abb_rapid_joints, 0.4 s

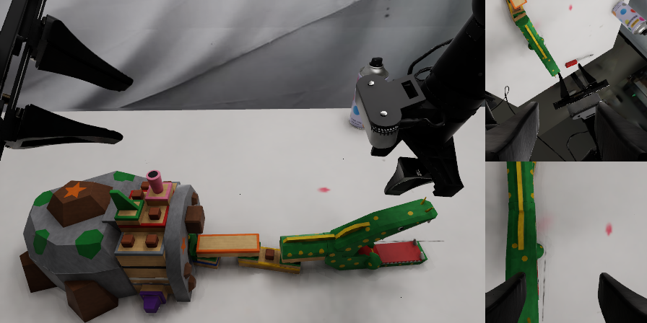R joints 12 93 -76 10 65 -83, 334 -191 167, 15 19 -97, 99 2 16, 56. L joints -8 73 -65 -52 67 -63, 259 109 323, 28 -75 -60, 84 -12 54, 44. Camera 27 -15 471, 73 4 -68, 0 -100 -5
T_ROB_R: MoveAbsJ [12.1,93.5,-75.9,10.4,64.8,-83.4], vmax, fine, tool0;
T_ROB_R: g_MoveTo 56.2;
T_ROB_L: MoveAbsJ [-8.2,72.5,-65.2,-52.0,66.7,-63.4], vmax, fine, tool0;
T_ROB_L: g_MoveTo 43.7;

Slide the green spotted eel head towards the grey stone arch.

T_ROB_R: MoveAbsJ [6.3,90.4,-70.6,11.4,66.4,-90.1], vmax, fine, tool0;
T_ROB_R: g_MoveTo 57.1;
T_ROB_L: g_MoveTo 43.5;
